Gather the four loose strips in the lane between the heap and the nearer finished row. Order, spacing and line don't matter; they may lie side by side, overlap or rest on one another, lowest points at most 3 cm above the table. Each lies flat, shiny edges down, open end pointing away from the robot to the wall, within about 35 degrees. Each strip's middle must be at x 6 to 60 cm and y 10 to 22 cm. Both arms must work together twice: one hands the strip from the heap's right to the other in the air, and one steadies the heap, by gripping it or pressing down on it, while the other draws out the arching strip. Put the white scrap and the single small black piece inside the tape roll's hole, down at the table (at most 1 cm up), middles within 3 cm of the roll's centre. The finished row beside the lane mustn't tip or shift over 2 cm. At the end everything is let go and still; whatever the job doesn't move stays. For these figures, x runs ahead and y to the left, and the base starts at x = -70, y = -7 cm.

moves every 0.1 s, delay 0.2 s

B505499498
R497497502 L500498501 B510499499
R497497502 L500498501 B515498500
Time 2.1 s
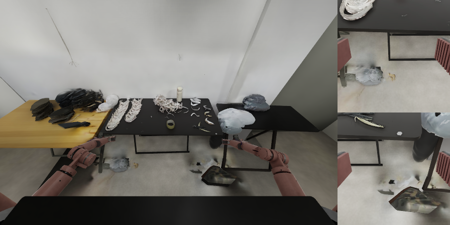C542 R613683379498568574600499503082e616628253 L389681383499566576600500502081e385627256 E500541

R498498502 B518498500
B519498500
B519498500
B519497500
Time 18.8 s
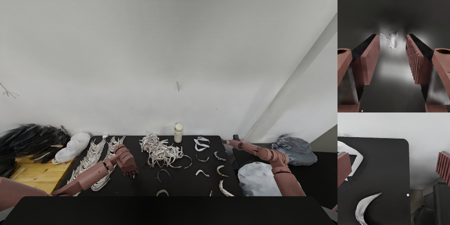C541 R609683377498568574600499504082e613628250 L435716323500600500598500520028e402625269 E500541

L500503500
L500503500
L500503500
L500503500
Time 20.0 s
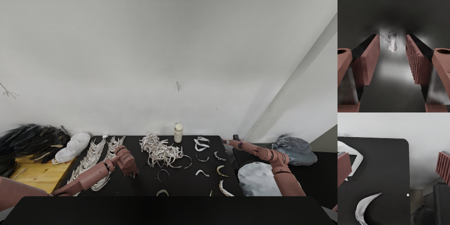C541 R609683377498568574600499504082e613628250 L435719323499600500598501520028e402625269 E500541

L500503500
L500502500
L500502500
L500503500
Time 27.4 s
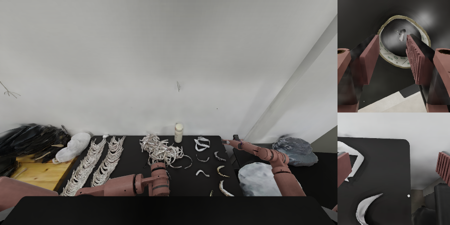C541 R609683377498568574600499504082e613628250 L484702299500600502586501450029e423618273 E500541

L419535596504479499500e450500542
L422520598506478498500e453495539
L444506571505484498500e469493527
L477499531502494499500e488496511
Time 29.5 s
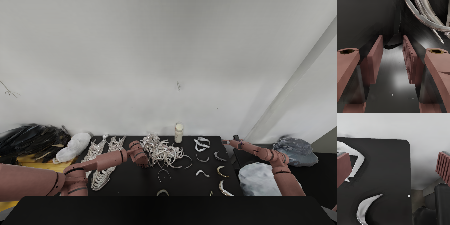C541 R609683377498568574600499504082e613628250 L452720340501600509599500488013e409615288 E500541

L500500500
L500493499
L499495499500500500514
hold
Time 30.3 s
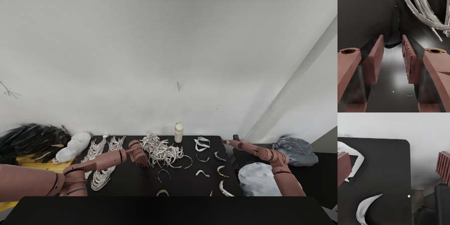C541 R609683377498568574600499504082e613628250 L452719339500600508599501488011e409616288 E500541

hold
L500500500500500500518
L500500500500500500518
L500500500500500500512
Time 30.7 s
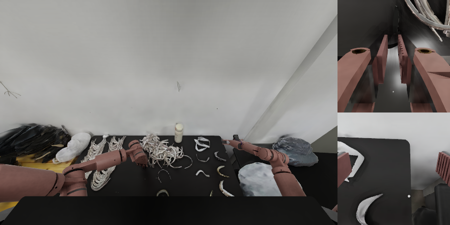C541 R609683377498568574600499504082e613628250 L452719339500600508599501488022e409616288 E500541

hold
hold
hold
hold
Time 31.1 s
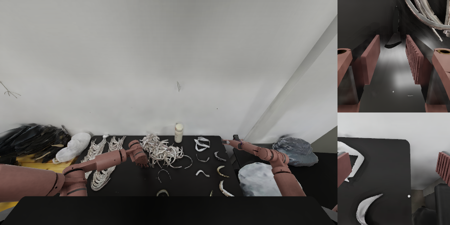C541 R609683377498568574600499504082e613628250 L452719339500600508599501488028e409616288 E500541

L500501500
L500502501
L500502502
L501502502
L501501502
L500501501
L500502500
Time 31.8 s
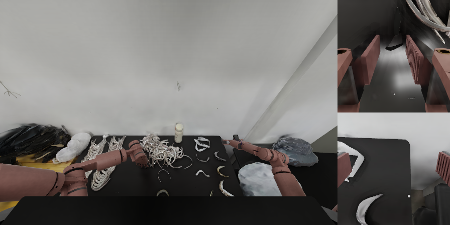C541 R609683377498568574600499504082e613628250 L451720340500600508599501487028e409615288 E500541

L500503500
L500503500
L501502500
L500500500
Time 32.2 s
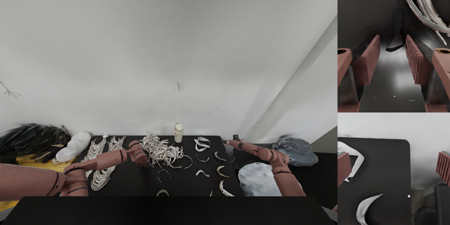C541 R609683377498568574600499504082e613628251 L451721340500600508599501487028e409615288 E500541

hold
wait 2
L500501499500497500500
L500501498500494500500
L500500499500496500471
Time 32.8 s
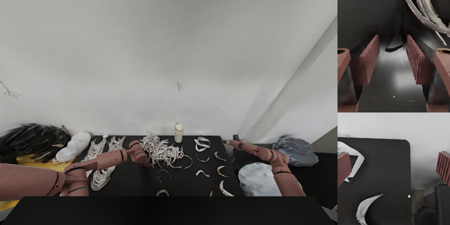C541 R609683377498568574600499504082e613628250 L451721340500600509600501490029e410615288 E500541

L501500500500499500471
L500500500500500500482
L500500499500500500482
L501500499500500500482
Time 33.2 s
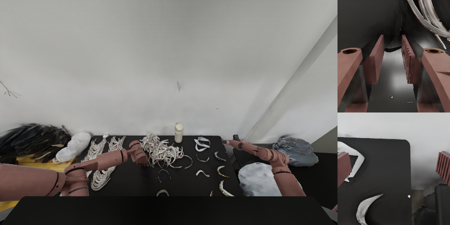C541 R609683377498568574600499504082e613628250 L451720340500600509600501492019e410615288 E500541

L500477500499508500490
L500454500498516501490
L500447501498519501490
L501447501498519501490
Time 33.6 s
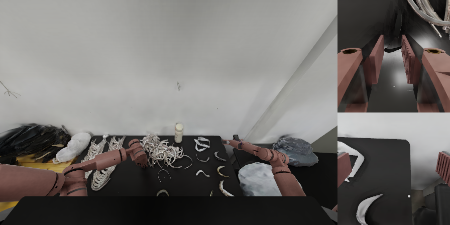C541 R609683377498568574600499504082e613628250 L451712339500600506598502481019e408615289 E500541

L501469502499510500490
L501492503
hold
hold
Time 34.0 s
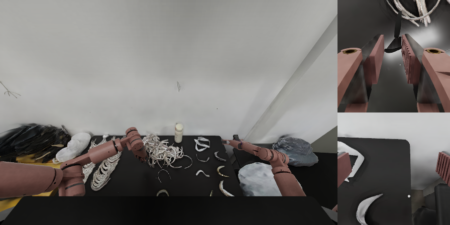C541 R609683377498568574600499504082e613628250 L452698340501600505594501465019e406615290 E500541

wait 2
L510507483499503501490e507503493
L536521443496511503490e526510476
L566527402494519503490e546512458
L584516386496522501490e555508448
L580498401499519498490e550501451
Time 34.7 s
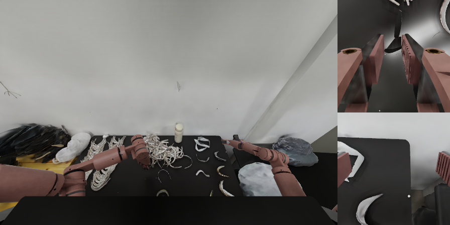C541 R609683377498568574600499504082e613628250 L471705312497600500585503447019e416616281 E500541

L556490437500512497490e534497467
L524494475500505498490e514497487
L505499495
hold
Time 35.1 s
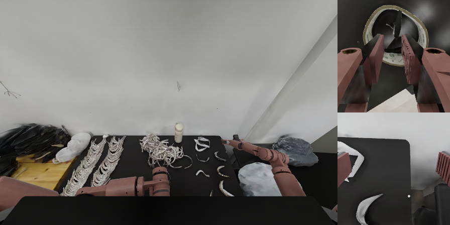C541 R609683377498568574600499504082e613628250 L490703291500600500576500435019e429617269 E500541

hold
hold
L498505498
L496511496
L494513495
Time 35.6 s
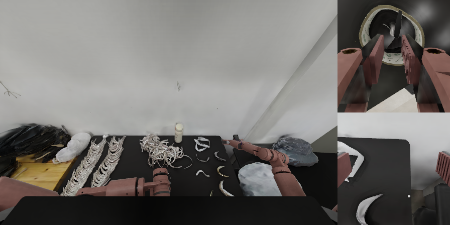C541 R609683377498568574600499504082e613628250 L489704290500600500576500435019e429617268 E500541

L495512495
L497508497
L498509499
L500512500e505499494
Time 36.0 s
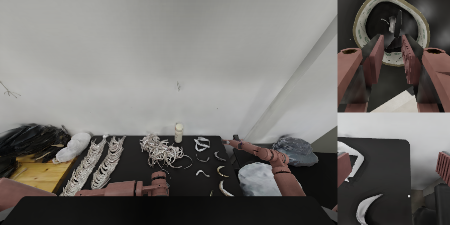C541 R609683377498568574600499504082e613628250 L488709289500600500576500435019e427618267 E500541

L500514500e506499494
L501514498
L499514499
L499514500
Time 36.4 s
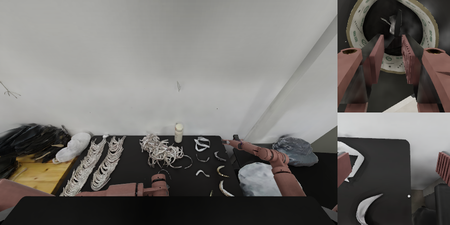C541 R609683377498568574600499504082e613628250 L487715288500600500576500435019e428618266 E500541

L500511500
L500504500500500501514
L500501500500500501507
L501500501500500500505
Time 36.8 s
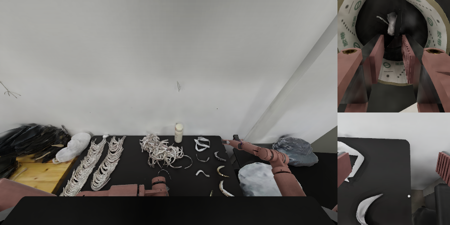C541 R609683377498568574600499504082e613628250 L487719288499600500576501435023e429618266 E500541

hold
hold
hold
L500477500
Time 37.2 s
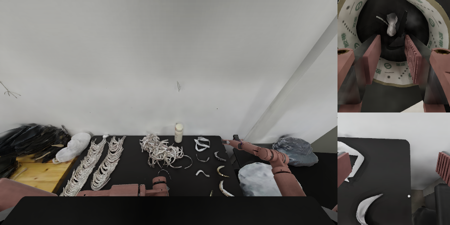C541 R609683377498568574600499504082e613628250 L487719288499600500576501435026e429618266 E500541

L500454500
L500452508501508500500
L497457517501516501500
L498477513500534501500
L500494505500549500500
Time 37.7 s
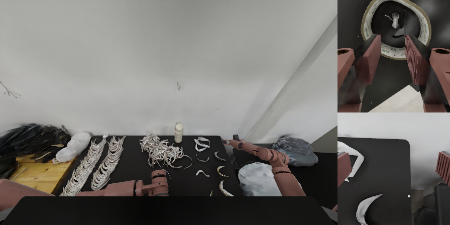C541 R609683377498568574600499504082e613628250 L486700291497600501568502427026e427618268 E500541

L499500503500552500500
L499500502500553501500e497497511
L499500502500553501500e499498507
L500500500499552500500
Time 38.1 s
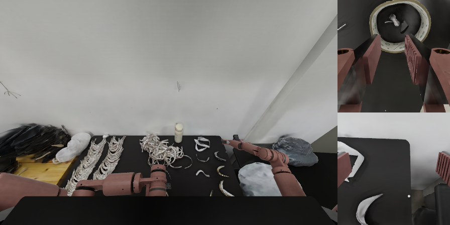C541 R609683377498568574600499504082e613628250 L486699294498600502495502400026e425616276 E500541

L500500502499552500500
L499500503500552501500
L499499502500529501500e501501497
L500500500500505500500
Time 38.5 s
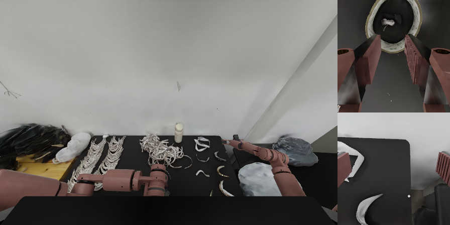C541 R609683377498568574600499504082e613628250 L487698293499600501424500436026e424615280 E500541

hold
hold
hold
hold
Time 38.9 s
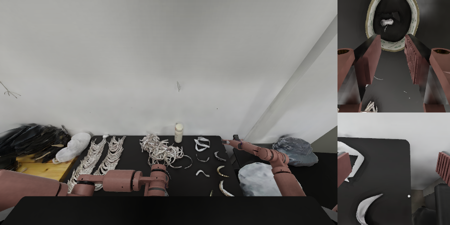C541 R609683377498568574600499504082e613628250 L487698293498600501421500439026e425615279 E500541

L501502504501501500500e500500500
L500506516503505499500e499501499
L498512529505509499500e498502498
L495517538507512500500e499502498
L491519542509515502500e499502497
L487518541509516503500e498502497
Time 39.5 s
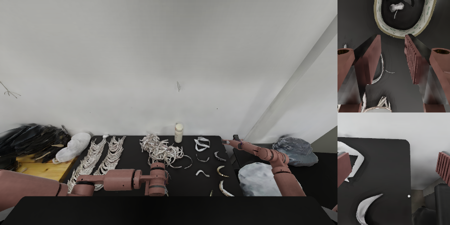C541 R609683377498568574600499504082e613628250 L486703305500600509413505451026e424616279 E500541

L487517535507516504500e498502497
L488514527505513504500e499501498
L492508516503507502500e499501498
L496503506e498501499
